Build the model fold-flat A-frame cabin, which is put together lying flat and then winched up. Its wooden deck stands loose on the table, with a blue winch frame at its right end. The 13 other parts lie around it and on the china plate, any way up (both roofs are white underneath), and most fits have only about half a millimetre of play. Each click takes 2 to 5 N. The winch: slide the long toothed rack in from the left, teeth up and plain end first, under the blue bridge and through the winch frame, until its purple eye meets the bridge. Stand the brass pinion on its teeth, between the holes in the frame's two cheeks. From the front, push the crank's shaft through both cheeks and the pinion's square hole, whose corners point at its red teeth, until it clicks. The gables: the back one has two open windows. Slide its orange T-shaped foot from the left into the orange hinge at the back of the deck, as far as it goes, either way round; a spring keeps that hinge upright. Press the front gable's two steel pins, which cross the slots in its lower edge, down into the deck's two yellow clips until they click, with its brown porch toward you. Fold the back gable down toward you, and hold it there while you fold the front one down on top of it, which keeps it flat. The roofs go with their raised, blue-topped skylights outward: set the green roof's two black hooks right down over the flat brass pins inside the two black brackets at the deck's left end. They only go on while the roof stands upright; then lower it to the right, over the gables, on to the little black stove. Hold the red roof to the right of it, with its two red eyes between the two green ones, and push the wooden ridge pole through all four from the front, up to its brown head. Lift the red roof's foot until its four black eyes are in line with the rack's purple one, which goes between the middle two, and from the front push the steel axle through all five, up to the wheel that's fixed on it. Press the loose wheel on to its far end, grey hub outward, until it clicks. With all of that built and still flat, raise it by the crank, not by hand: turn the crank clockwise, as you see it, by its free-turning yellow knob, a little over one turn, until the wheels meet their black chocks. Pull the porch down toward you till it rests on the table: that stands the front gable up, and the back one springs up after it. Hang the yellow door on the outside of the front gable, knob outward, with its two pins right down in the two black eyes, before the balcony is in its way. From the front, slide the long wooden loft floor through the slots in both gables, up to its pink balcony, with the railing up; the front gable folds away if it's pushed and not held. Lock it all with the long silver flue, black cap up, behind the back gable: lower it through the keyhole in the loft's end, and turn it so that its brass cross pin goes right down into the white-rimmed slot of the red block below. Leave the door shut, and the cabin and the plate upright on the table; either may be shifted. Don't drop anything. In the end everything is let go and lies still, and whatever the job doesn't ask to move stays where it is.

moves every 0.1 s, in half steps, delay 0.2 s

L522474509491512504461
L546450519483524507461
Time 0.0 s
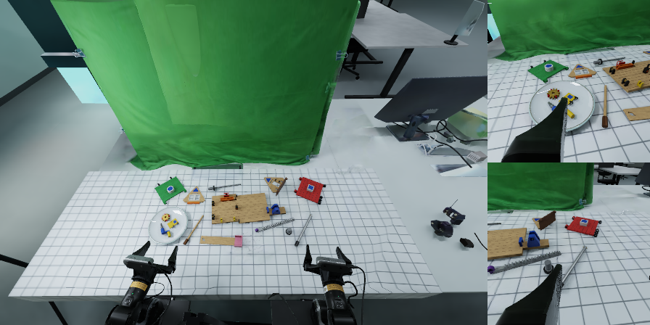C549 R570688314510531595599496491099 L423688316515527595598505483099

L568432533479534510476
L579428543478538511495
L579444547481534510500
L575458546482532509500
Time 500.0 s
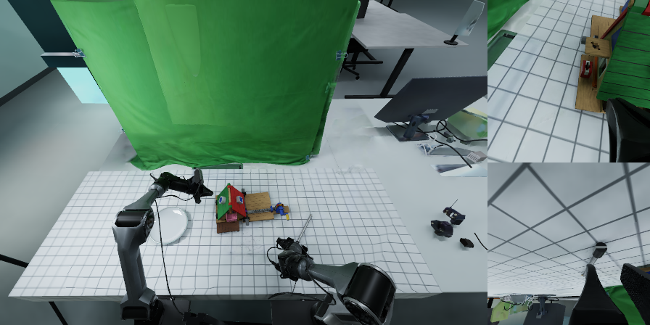C549 R553715326534578553417499555032 L459705382576564513524491403000

R507522508
R507520508
R506516505
R505516507
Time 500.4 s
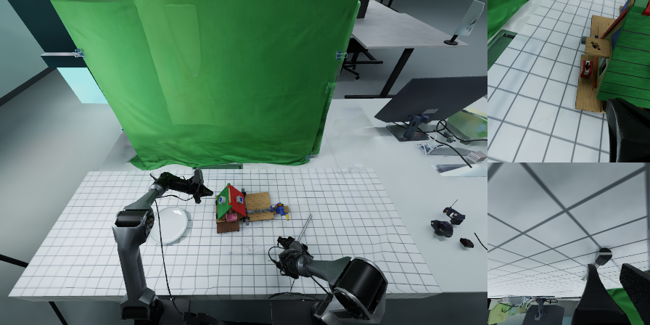C549 R555718329534577553416499555030 L459705382576564513524491403000

R507518508496502498500
R507518508
R503512506
R500506504
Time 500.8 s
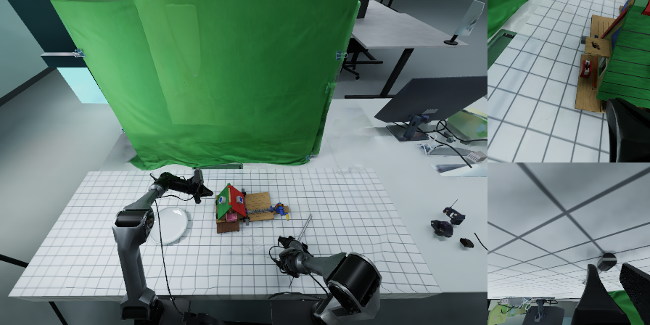C549 R556721330534578553416500555030 L459705382576564513524491403000

R498504504
R498504504
R498502504
hold
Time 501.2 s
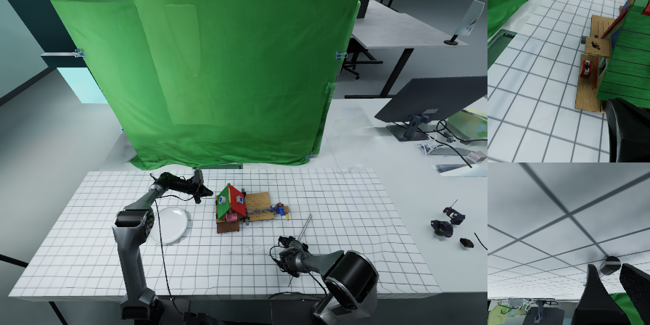C549 R556722330535578552416500555030 L459705382576564513524491403000

hold
hold
hold
hold
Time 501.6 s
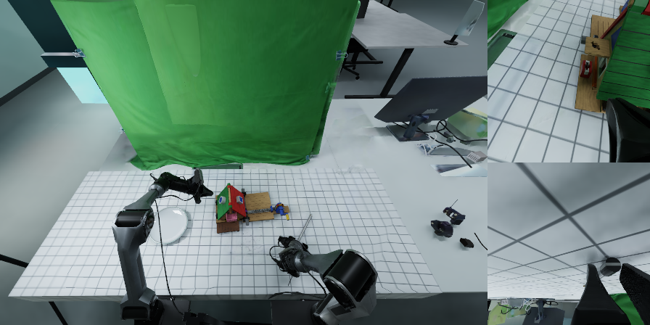C549 R556722330535578552416501555030 L459705382576564513524491403000

hold
R501500498500502500469
R501500498500502500469
R501500498500502500485
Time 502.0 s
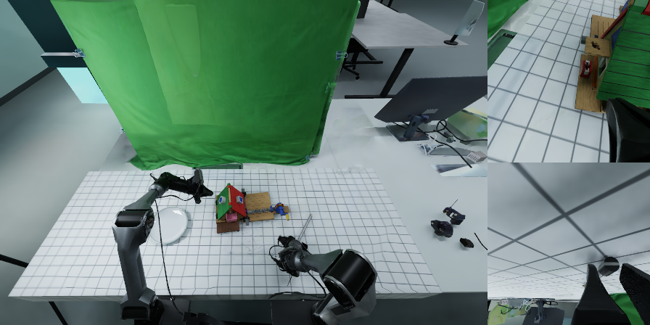C549 R556722330535578552417500555023 L459705382576564513524491403000

R501500498500500500486
R501500498500500500486
R501500498500500500486
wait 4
R500476500503500499490
R500452500504500500490
R492426512506508505490
R481412524508516511490
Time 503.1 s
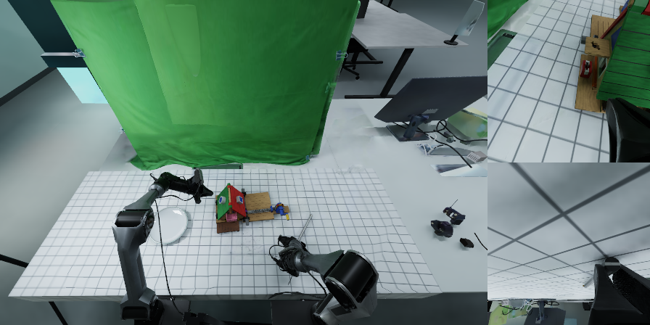C549 R556721330535578552417499556014 L459705382576564513524491403000

R466406532509524518490
R458408534508528524490
R451412533507530530490
R447418533505528534490
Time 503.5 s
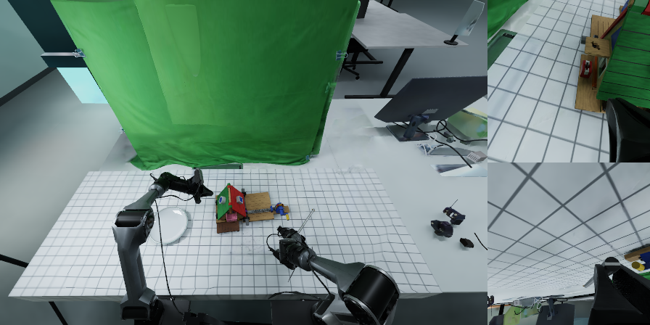C549 R552707334534579552425490565014 L459705382576564513524491403000

R444422534504526536490
R443424536504526536490
R442428538501526537490
R440434539501526537490
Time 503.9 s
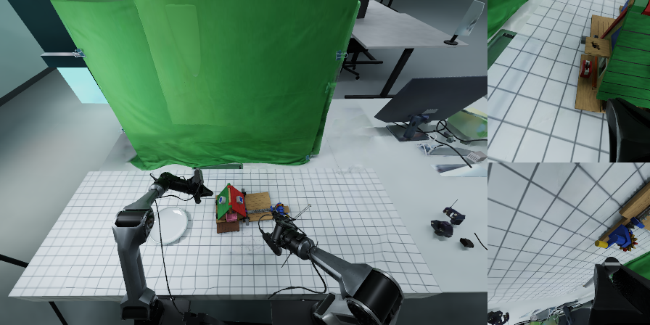C549 R542694340526583550440473576014 L459705382576564513524491403000

R438440542500526538490
R437442544500526538490
R437444548500526538490
R438444551499526540490
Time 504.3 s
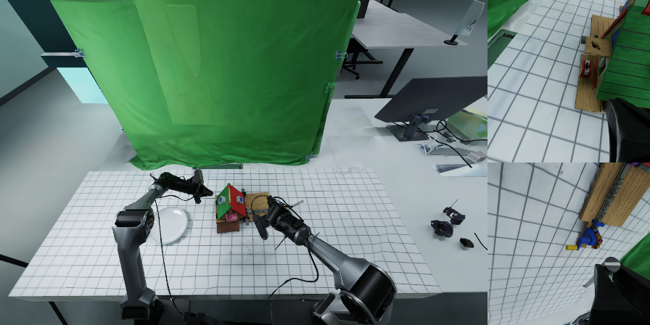C549 R531684347514587547459462583014 L459705382576564513524491403000

R439448554500526538490
R440452555500526538490
R457466541501518528490
R458468542501518528490
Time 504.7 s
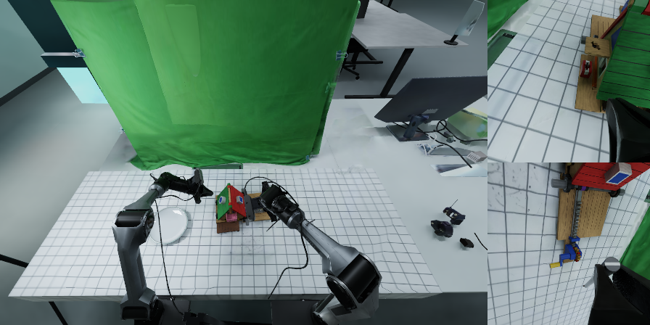C549 R520676355502589545481456588014 L459705382576564513524491403000

R455464549500520531490
R462468543501518528490
R460468547501518530490
R456466554500520531490
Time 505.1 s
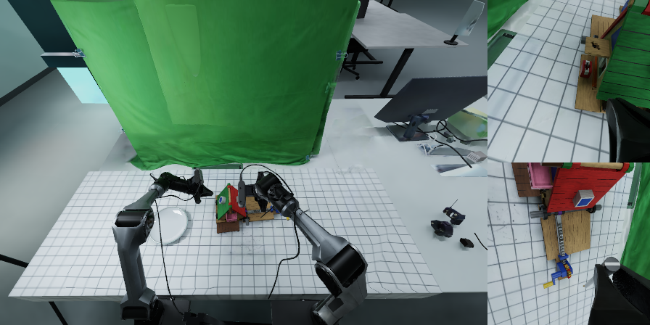C549 R513671362493589545498455589014 L459705382576564513524491403000

R465470545501516525490
R462472548501518530490
R458470555501520532490
R467472546501516528490
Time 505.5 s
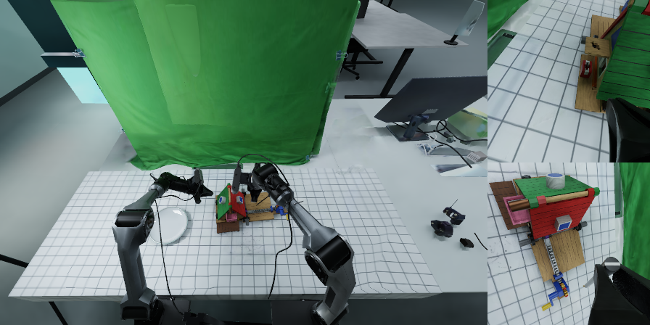C549 R506668370484588545513457589014 L459705382576564513524491403000

R464472549501518530490
R459470558499520533490
R470474545500516527490
R469474547498516530490
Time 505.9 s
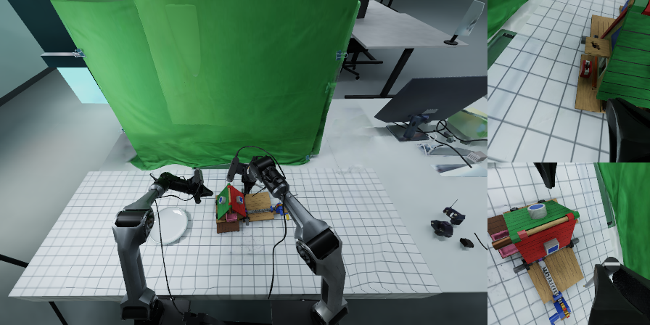C549 R499666378475585546529461588014 L459705382576564513524491403000

R464470553500518536490
R455466560499520542490
R455464558497520546490
R456462547496516547490
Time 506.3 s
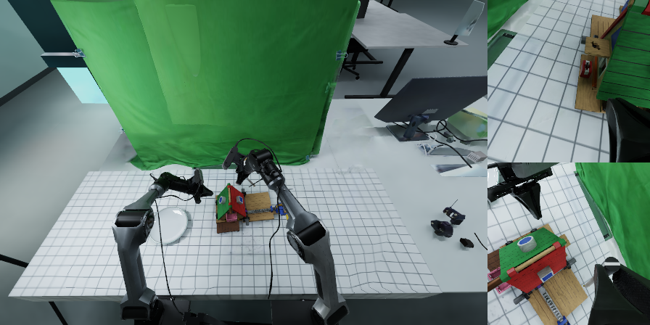C549 R492663386466581547543469585014 L459705382576564513524491403000

R457460539496514547490
R460452525499512546490
R462448512499508546490
R471462492501506537490
